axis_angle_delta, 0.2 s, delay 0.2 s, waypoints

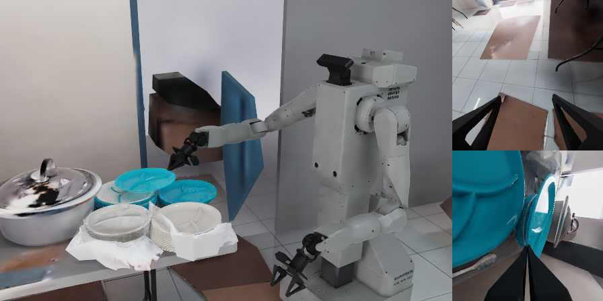R 725 -388 119, 83 25 -49, 47 14 87, 2. L 596 285 -155, 78 8 -62, -2 -99 -15, 89. Base. Camera 1519 1411 922, -49 -80 -34, -85 52 0

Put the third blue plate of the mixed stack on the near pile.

right position: -4.8 1.7 0.0; rotation: -0.34 0.94 -0.08 3.0; gripper: 0.0
left gripper: 8.9
base: 0.0 0.0 0.0
